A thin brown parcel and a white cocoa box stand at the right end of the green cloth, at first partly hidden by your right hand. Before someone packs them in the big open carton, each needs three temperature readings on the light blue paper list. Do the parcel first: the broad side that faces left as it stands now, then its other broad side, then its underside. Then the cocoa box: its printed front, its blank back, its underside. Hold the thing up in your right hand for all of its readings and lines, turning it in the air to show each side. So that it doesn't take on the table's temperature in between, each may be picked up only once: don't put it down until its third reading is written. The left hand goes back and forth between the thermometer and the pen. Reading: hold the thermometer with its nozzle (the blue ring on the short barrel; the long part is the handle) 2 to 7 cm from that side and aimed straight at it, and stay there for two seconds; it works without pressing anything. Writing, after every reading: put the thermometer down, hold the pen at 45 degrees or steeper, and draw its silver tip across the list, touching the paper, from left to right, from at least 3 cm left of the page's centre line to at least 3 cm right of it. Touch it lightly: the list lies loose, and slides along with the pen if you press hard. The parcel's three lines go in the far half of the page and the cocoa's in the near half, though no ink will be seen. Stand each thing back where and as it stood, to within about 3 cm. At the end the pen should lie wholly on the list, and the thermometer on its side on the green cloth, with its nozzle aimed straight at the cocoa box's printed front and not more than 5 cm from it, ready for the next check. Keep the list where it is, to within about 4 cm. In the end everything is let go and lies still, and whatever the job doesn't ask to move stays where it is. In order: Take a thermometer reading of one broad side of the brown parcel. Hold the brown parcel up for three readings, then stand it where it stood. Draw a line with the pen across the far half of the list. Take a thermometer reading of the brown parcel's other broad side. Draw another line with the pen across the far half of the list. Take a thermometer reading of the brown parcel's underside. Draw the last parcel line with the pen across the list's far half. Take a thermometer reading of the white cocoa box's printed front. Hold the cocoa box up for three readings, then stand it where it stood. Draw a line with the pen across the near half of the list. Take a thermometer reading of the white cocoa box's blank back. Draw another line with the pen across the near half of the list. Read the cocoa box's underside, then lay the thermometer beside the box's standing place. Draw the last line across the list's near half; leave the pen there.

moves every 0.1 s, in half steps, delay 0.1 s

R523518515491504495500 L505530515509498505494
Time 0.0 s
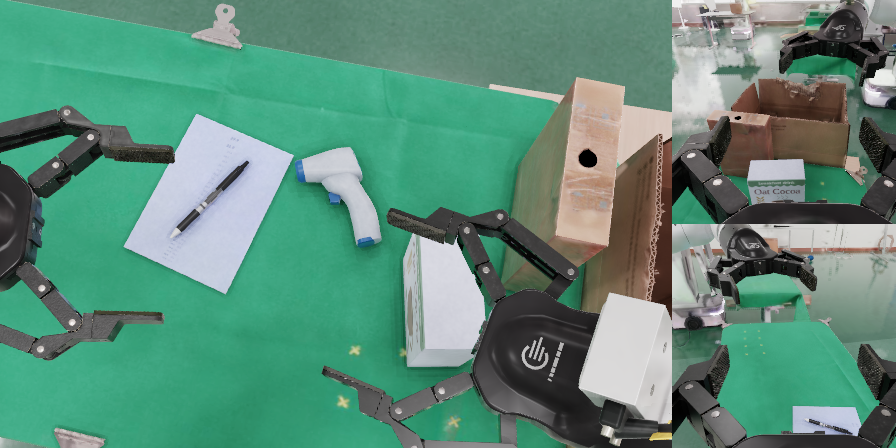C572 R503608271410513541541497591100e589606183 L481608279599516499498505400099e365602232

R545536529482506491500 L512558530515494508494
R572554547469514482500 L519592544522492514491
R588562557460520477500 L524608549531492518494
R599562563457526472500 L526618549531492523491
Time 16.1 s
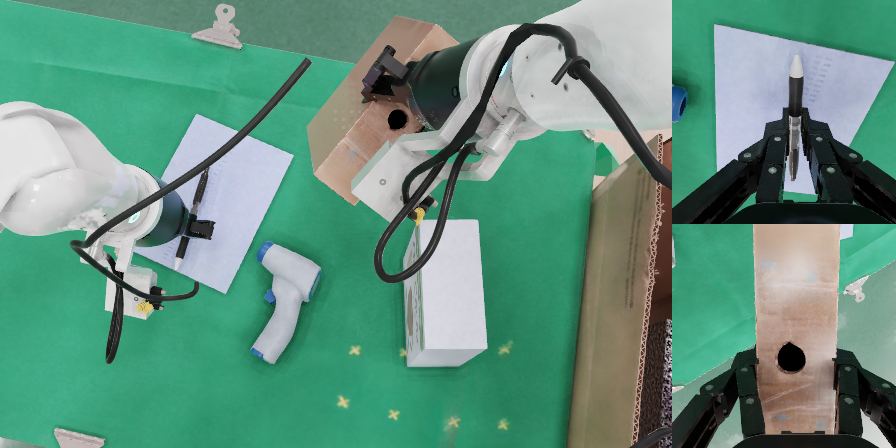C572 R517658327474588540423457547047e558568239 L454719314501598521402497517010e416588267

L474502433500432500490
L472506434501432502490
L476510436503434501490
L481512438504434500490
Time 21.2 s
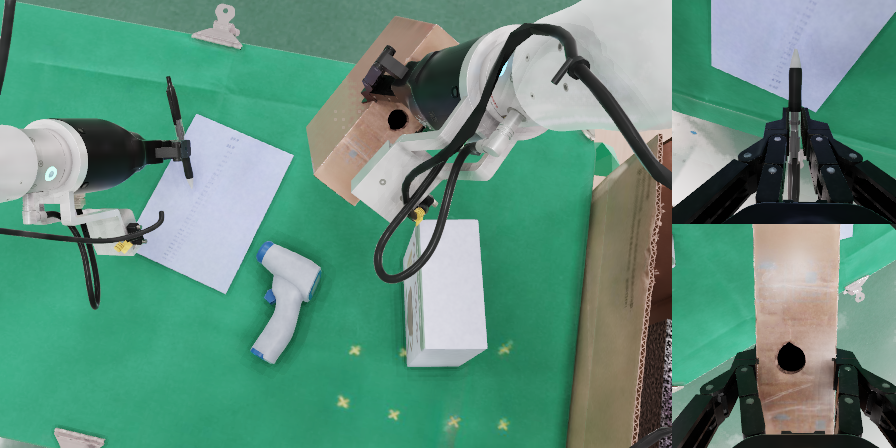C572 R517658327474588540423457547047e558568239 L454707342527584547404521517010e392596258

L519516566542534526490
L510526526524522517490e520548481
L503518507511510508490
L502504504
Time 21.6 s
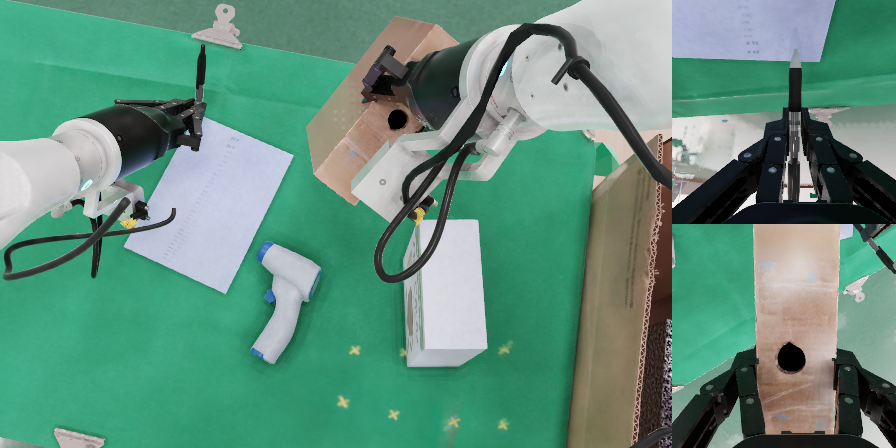C572 R517658327474588540423457547047e558568239 L457710355525575561408499540010e398604256

L504498500
hold
hold
hold
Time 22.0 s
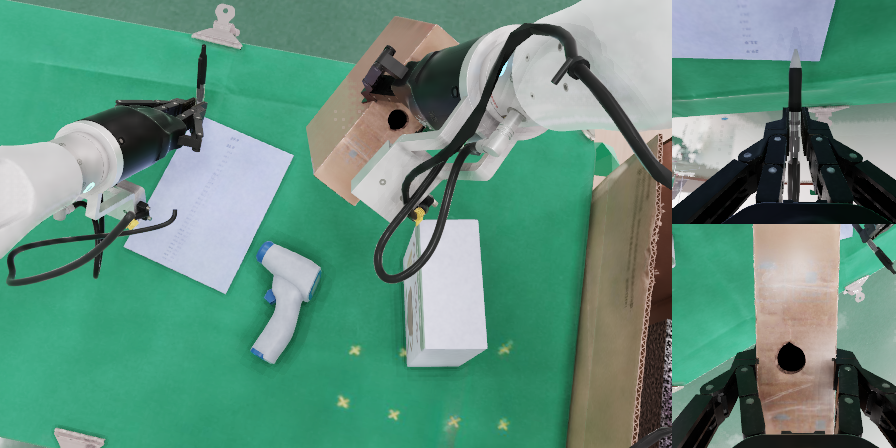C572 R517658327474588540423457547047e558568239 L458710355525574562408498540010e398606255

hold
L500514496
L500528491
L500526491
L501516497
L505510502
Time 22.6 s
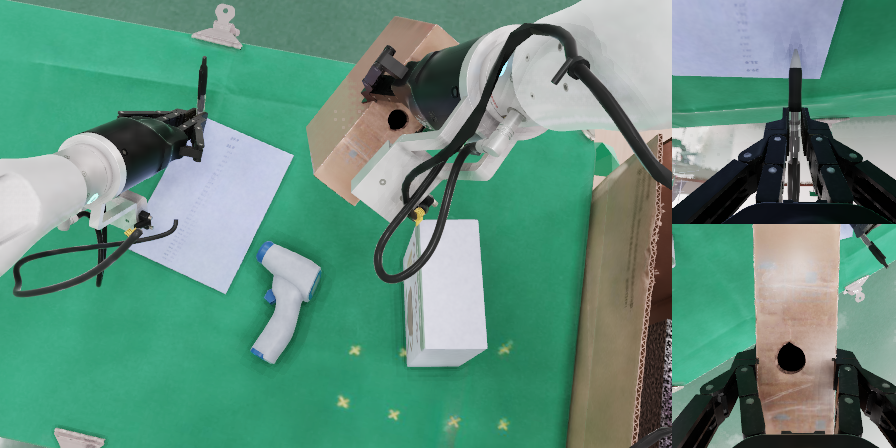C572 R517658327474588540423457547047e558568239 L457714353525574562408498540010e399608254

L508512498
L513506496
L514504491
L523504487
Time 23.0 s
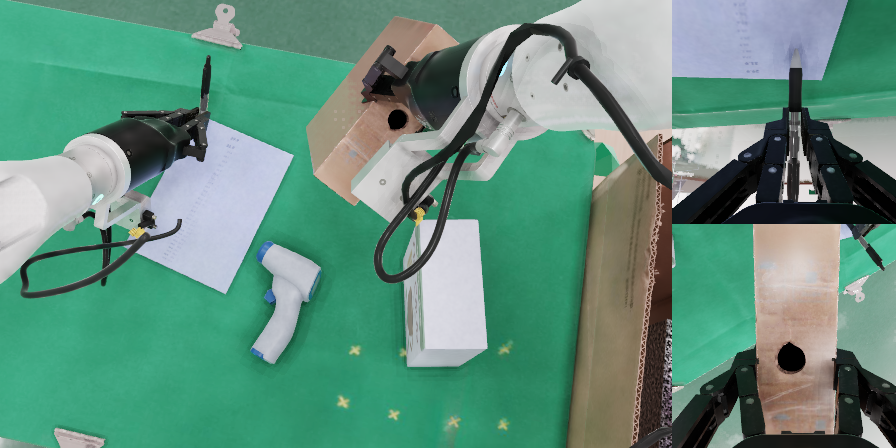C572 R517658327474588540423457547047e558568239 L458715354525574562408498540010e401609254

L528504484
L540506481
L541506480
L542504477
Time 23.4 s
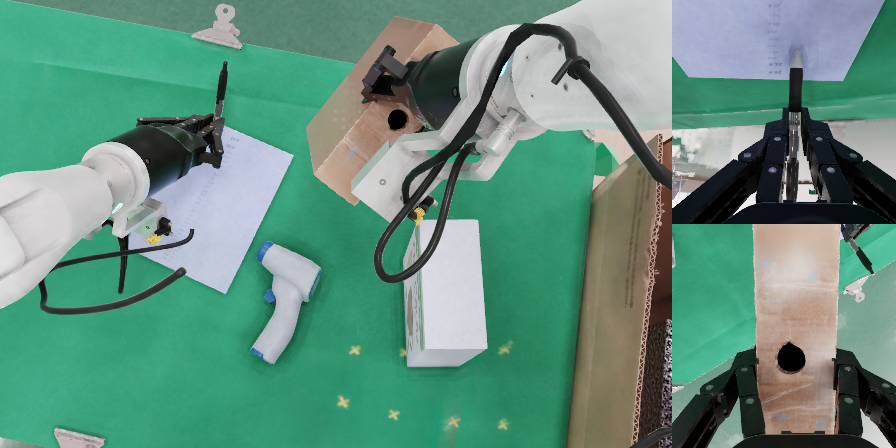C572 R517658327474588540423457547047e558568239 L464716352525574562408498539010e403611253

L542504477
R498500496505484493490 L540506478
R494498492509468487490 L541504480
R495498489512450479490 L540504478
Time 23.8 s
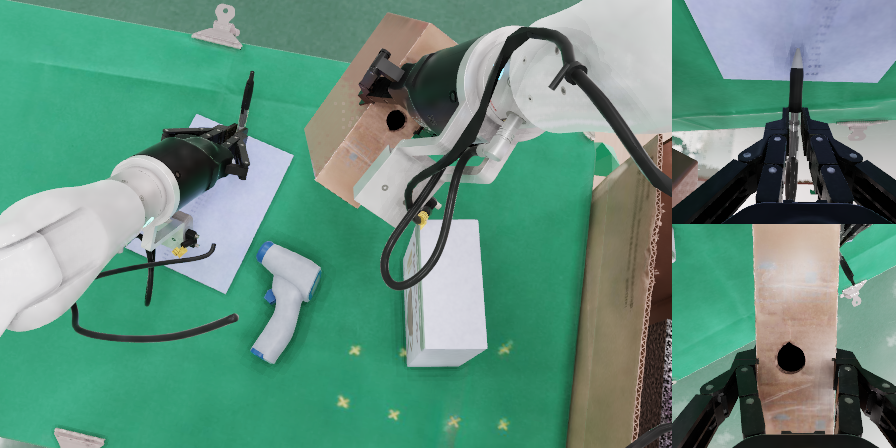C572 R516658326474588540418458539047e558568239 L471716348525574562408498539010e407613252

R498500487516438472490 L539504479
R495496489517436472490 L532504482
R495496489516436470490 L527504487
R497496490515434471490 L514484489495496498490
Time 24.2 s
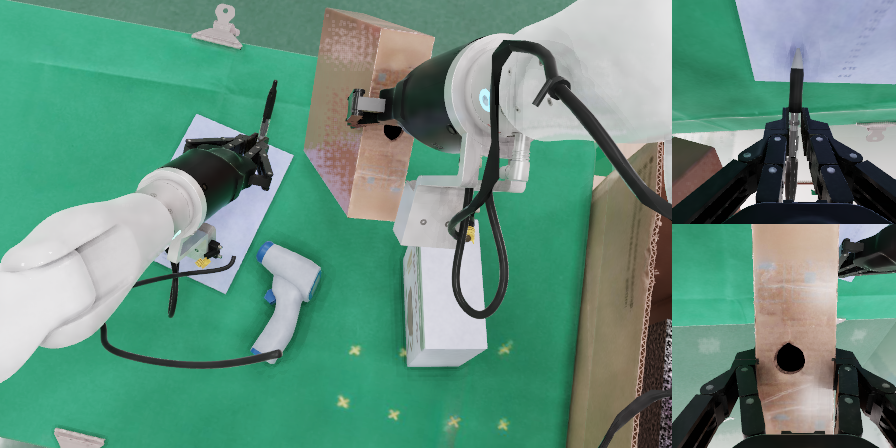C572 R514658324473589538404474493047e558567239 L478716345525574562408498540010e410615252

R495496489516432472490 L505464491490492494490
R495496489515436475490 L479464470473466476490
R495496489516434472490 L456480441454442460490
R495496489516434472490 L443502414446432462490e452476506
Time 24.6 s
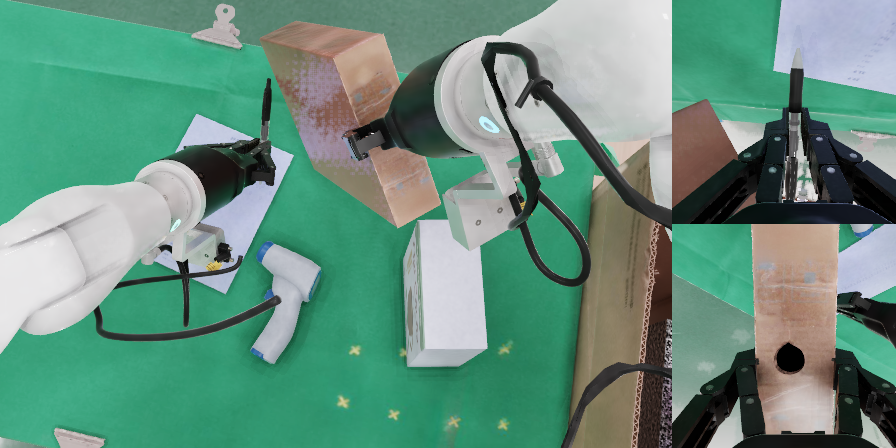C572 R512657322473590535417497444047e557566240 L478711339525580555404515522011e408612254

R495496489514434473490 L439508407445430465490e453482500
R497498490514434473490 L440514400446428471490
R497498490515434475490 L435520398446426475490
R497498490515436475490 L439526394447426479490
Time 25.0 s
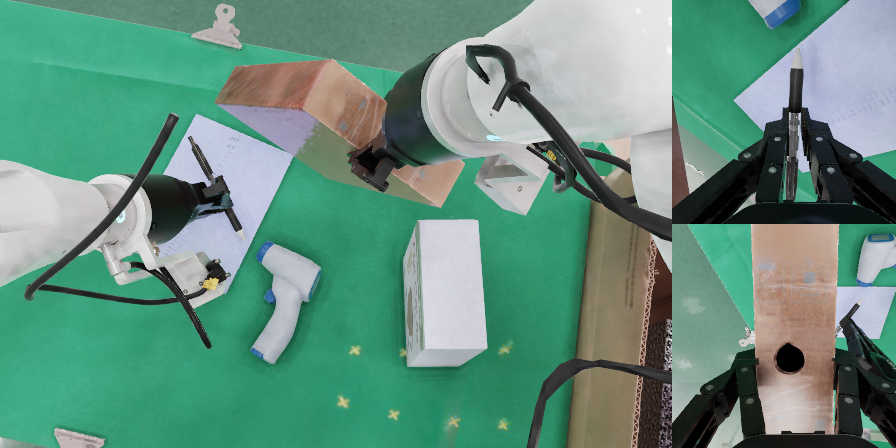C572 R510656320474591531457518412047e556565240 L465713319523591533416536460010e399609253

R499498489513438476490 L438530395447422483490
R503498492509454482490 L444532403448424490490
R501498493505470488490 L448534412450424493490
R502500495504486494490 L466534439462438499490
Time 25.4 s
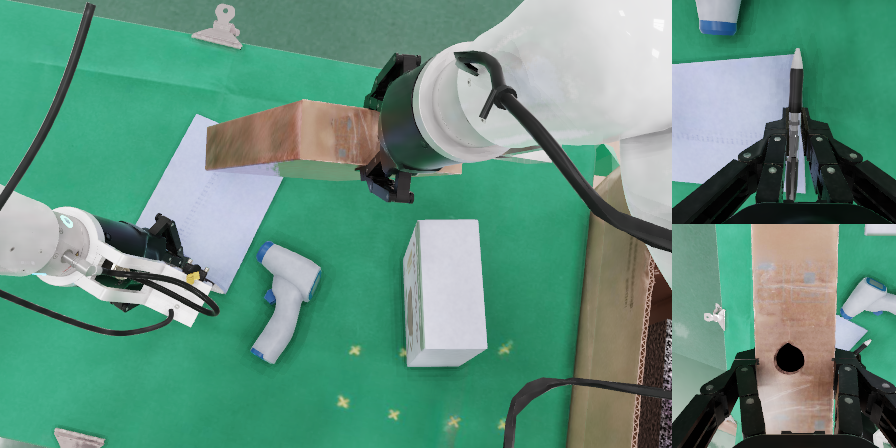C572 R509656318476592529498530405047e556564240 L453720298521597510458518411010e395610251

L481536460470454501490
R505500502 L498526483484478499490
R505500502 L505518496495494498490
L504510500500500500516
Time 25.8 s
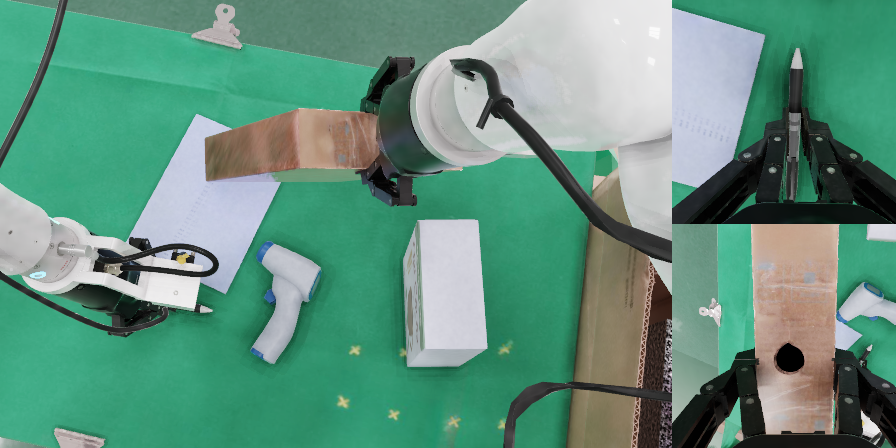C572 R509656318476593529502531405047e556564240 L449726291520598498484502401010e398611251

L504504500500500500516
L503500501500500500513
L503500501
hold
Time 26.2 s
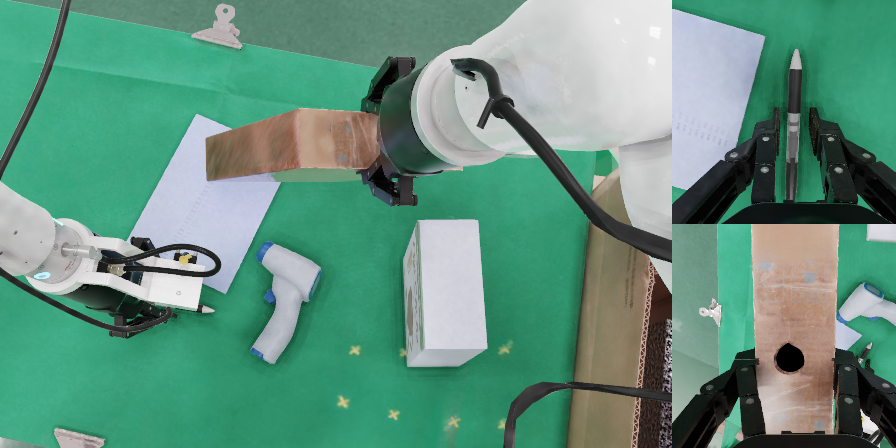C572 R509656318476593529502531405047e556564240 L449727291520598498484501401025e399611251

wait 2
L496480500500498500500
L491458500500496500500
L513436494495464498507
L538426486488432497507
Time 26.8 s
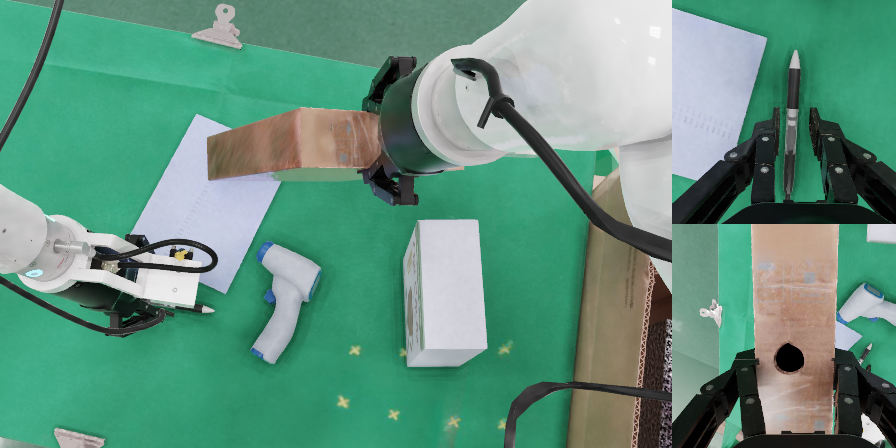C572 R509656318476593529502531405047e556564240 L449721291520598499492500400026e398610252

L572448478487428502514
L589474477486430509510e575492530
L612488470488430508515e595494531
L610490475492428506510
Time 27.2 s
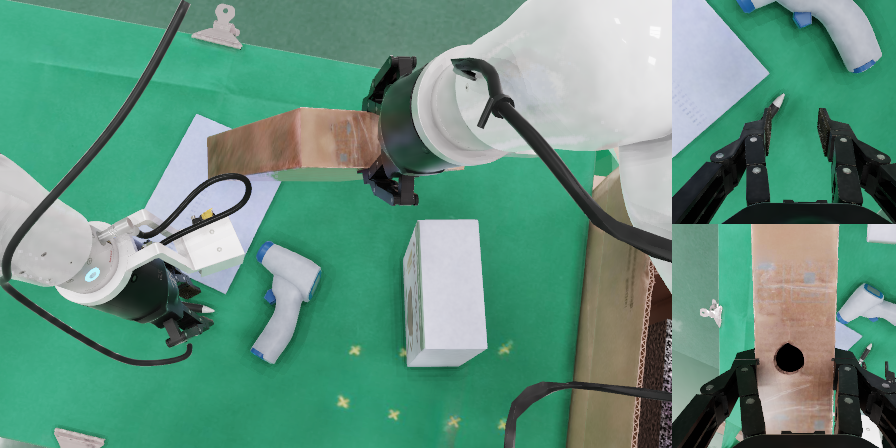C572 R509656318476593529502531405047e556564240 L464712286518598500547491412041e404610254

L591500476495430498513
L573504480497438490509
Re498490501 L531520490497460495505e500506496
Re498490501 L516528497499484498500e495490507
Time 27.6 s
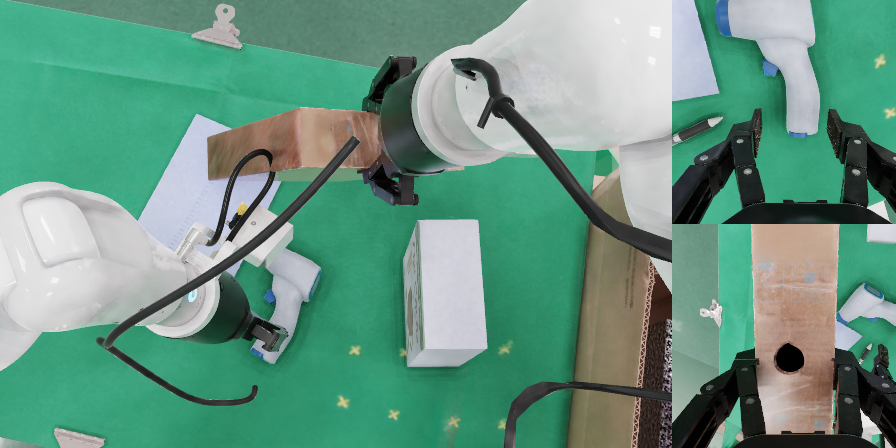C572 R510656318476593529502531405047e556564240 L481713282519598505583486445055e417613254

L504516503
L498506501
hold
hold
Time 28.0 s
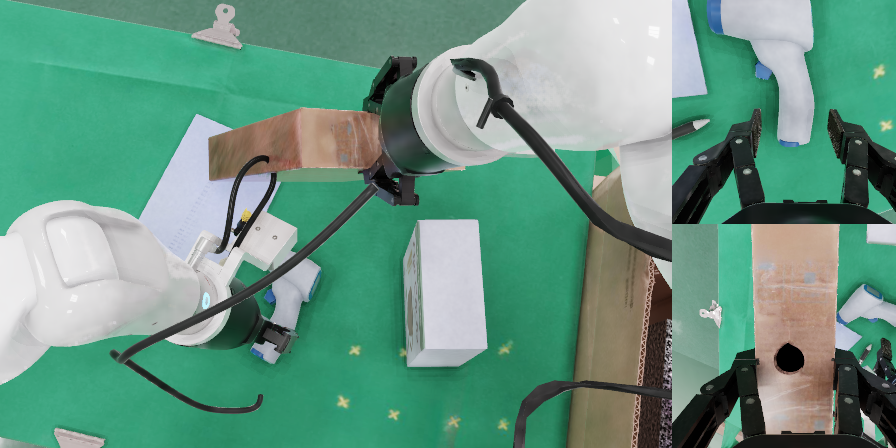C572 R509656318476593529502531405047e556563240 L482716282520598506585486449055e417613254

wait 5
L505518502500496500500
L511538504500492500500
L516548501500492500500
L519548502499492498500e518508496
L514532502e510498502
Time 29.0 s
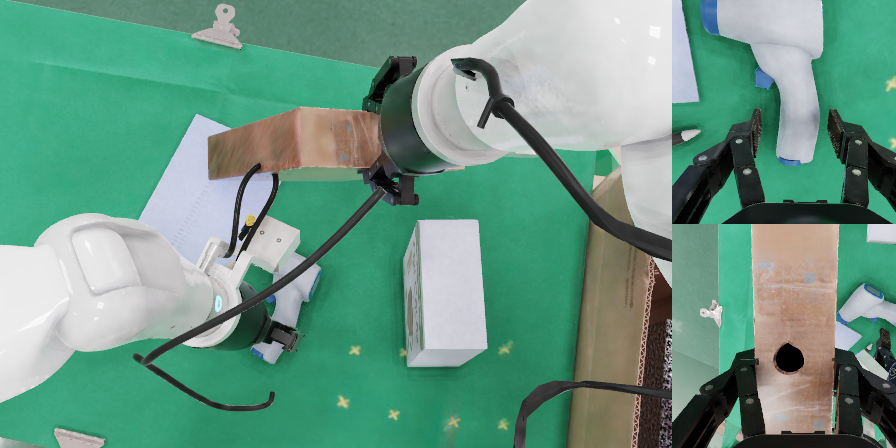C572 R509656318476593529502531405047e556563240 L484723283519598506587486454055e419615253

L510514502
L508500503502498499482
L504496498500498500482
L501496497500500500460
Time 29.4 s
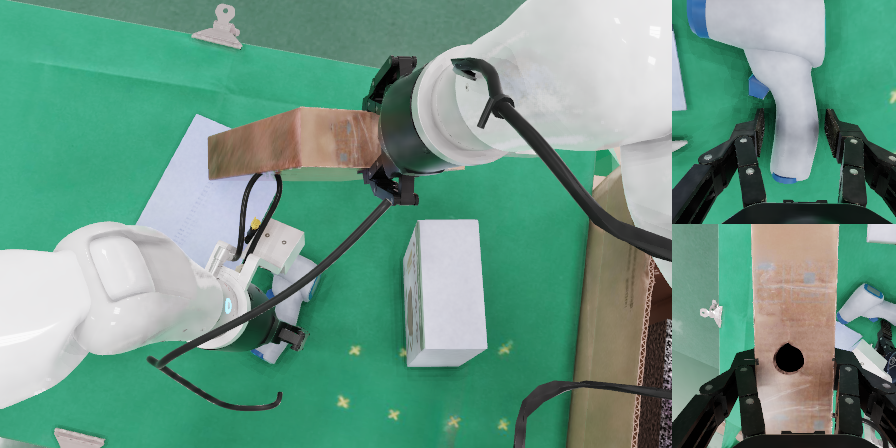C572 R509656318476593529502531405048e556563240 L485726283520598507588485456046e420615253

L500498500500500500460e499492507
L503498501500500500465e499492507
L501498502500500500465
L503498501500500500465
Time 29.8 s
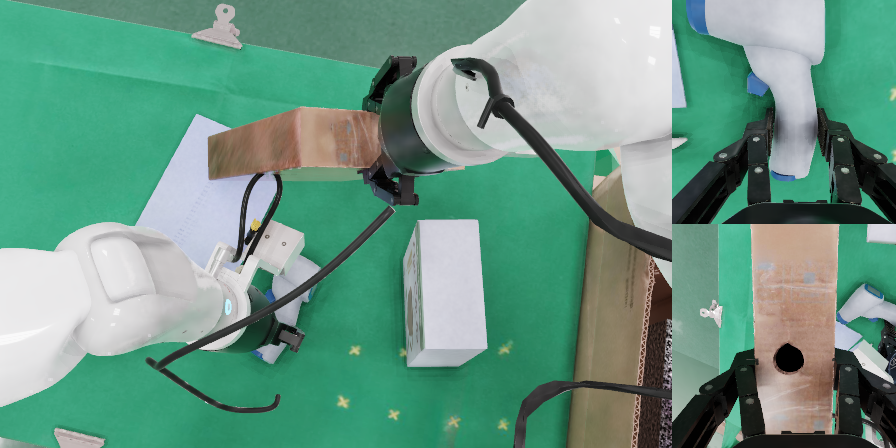C572 R509656318476593529502531405048e556563240 L485726283519598507588486455036e420614254

L504470503503512501490
L503442505507522501490
L502432519515558504490
L495436527523592507490
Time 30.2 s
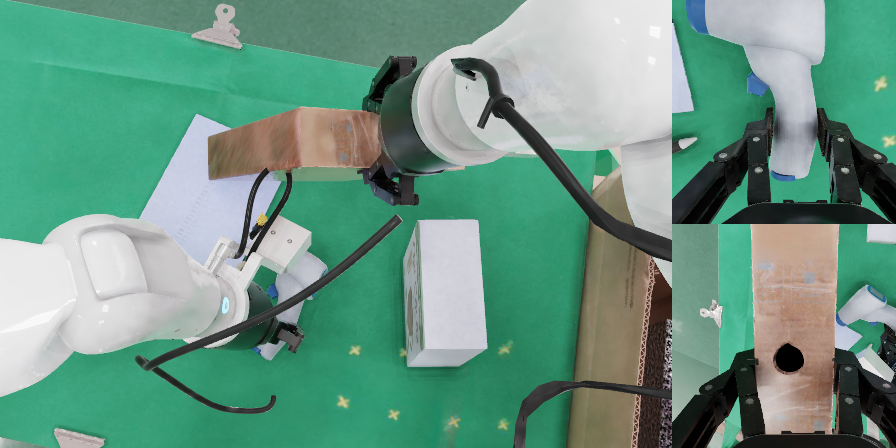C572 R509656318476593529502531405048e556563240 L485719283519598507580488441036e418610256

L497438535523596507490
L497444539524592508490
L501452533519566506490
L501460524512544503490
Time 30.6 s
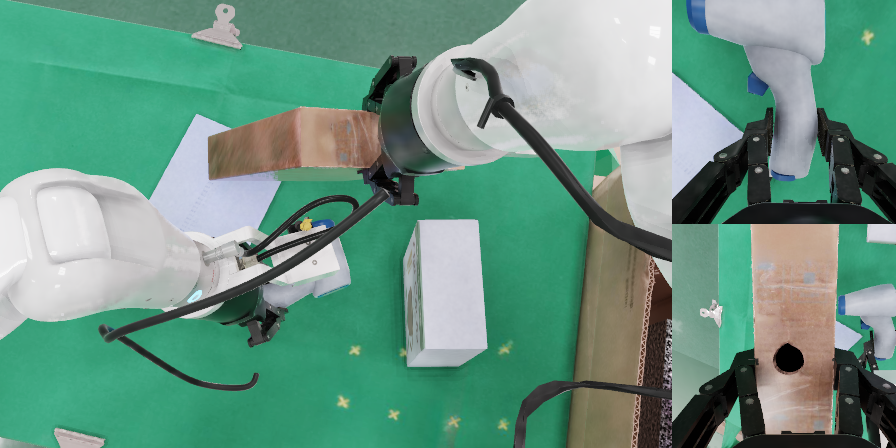C572 R509656318476593529502531405048e556563240 L484707290520598510525505403036e415600262

L500478513505522502490
L501492506e499484507
hold
L504498500
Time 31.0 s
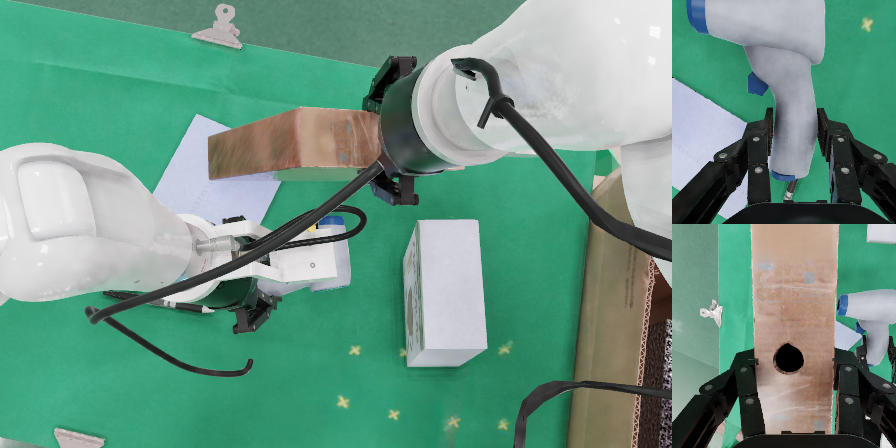C572 R509656318476593529502531405048e556563240 L483704293519597511511509401036e414596264

L503498501
L503498501
hold
hold
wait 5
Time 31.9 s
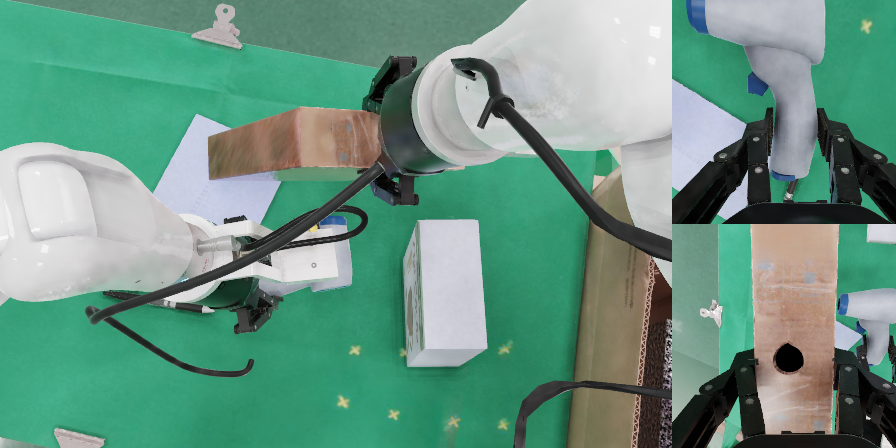C572 R509656318476593529502531405048e556563240 L484704293520597511511509401036e414595264

hold
hold
hold
hold
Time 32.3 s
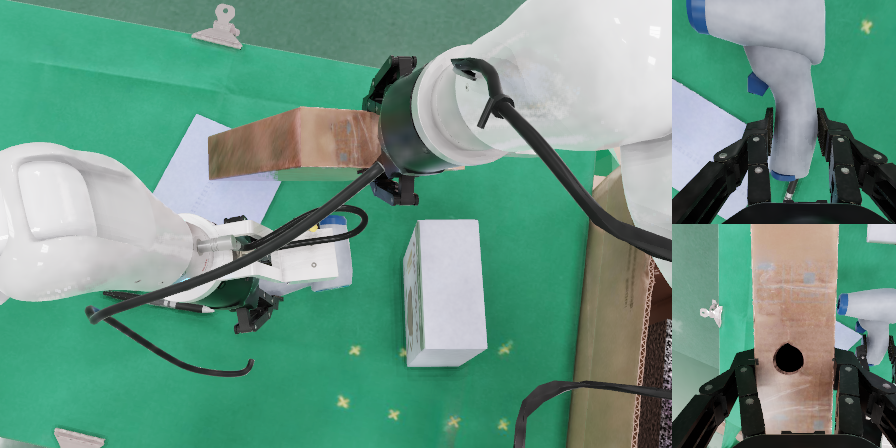C572 R509656318476593529502531405048e556563240 L484704293520597511511509401036e414595264

hold
hold
hold
hold
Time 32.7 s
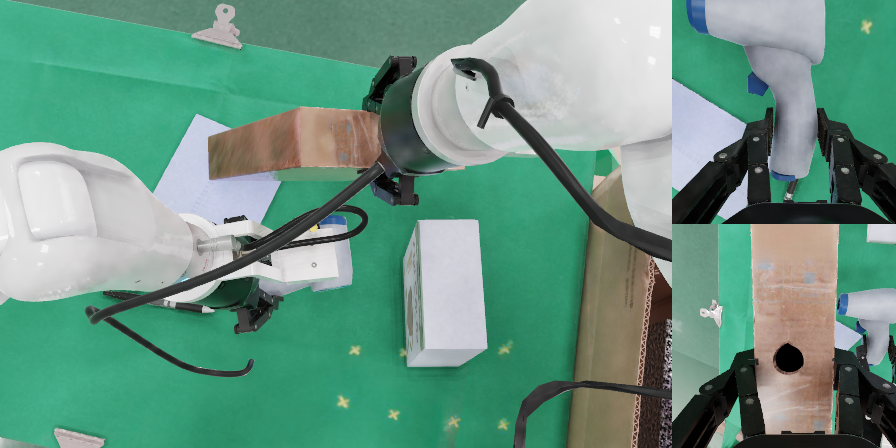C572 R509656318476593529502531405048e556563240 L484703293520597511511509401036e414595264

hold
hold
hold
hold
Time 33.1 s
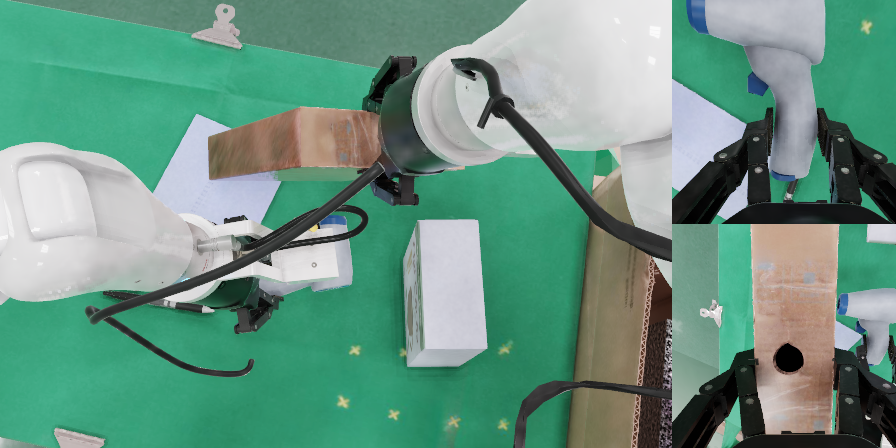C572 R509656318476593529502531405048e556563240 L484703293520597511511509401036e414595264

hold
hold
hold
hold
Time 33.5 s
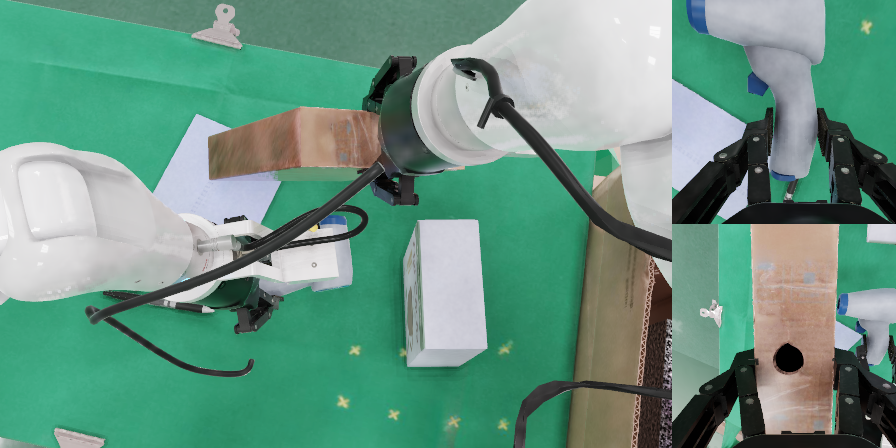C572 R509656318476593529502531405048e556563240 L484703293520597511511509401036e414595264

hold
hold
hold
R510484515502514504490 L481514485496508502490
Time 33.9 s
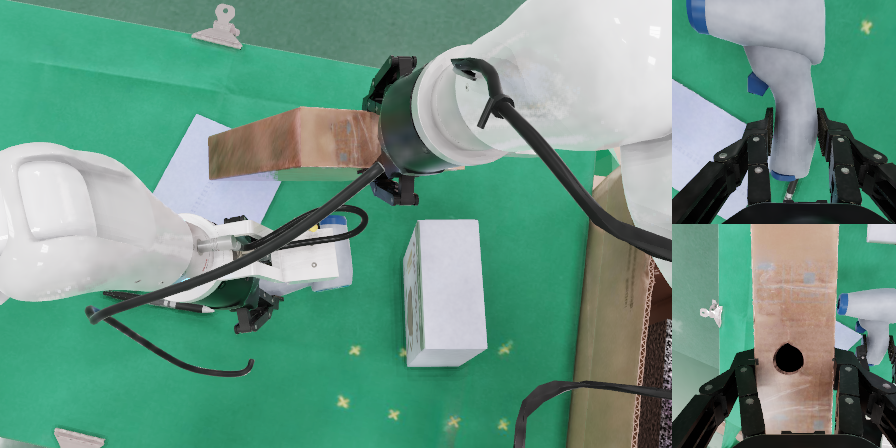C572 R509656318476593529502531405048e557562240 L484703293520597511511509401036e414595264

R518468529504528509490 L463526469495514504490
R522460536507528510490 L426542445487528511490
R521464534506524508490 L408548429482544513490
R511480519504514505490 L409560435479542512490
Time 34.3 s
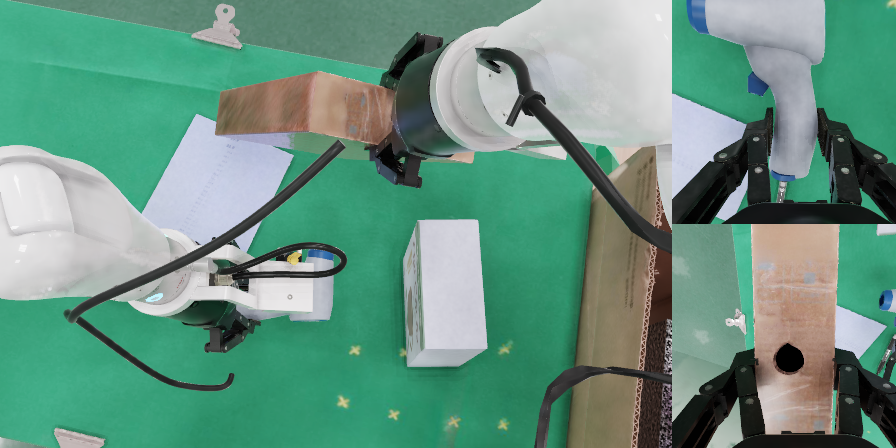C572 R513651322477591535484532407048e558561238 L475709285517599503491504400036e410596263

R503490510 L417568440478542510490
L452562461485528505490
L481554480490512503490
L498538492496504502490
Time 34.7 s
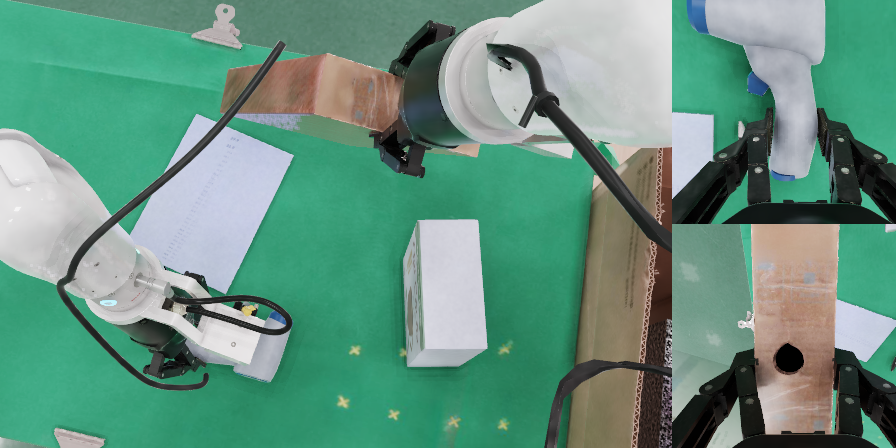C572 R514649324477590537480533408048e559560238 L462721276510599488466492406036e410599262

L499526494
L498514496498500501521
L495506498498502501521
L498502496500500500518
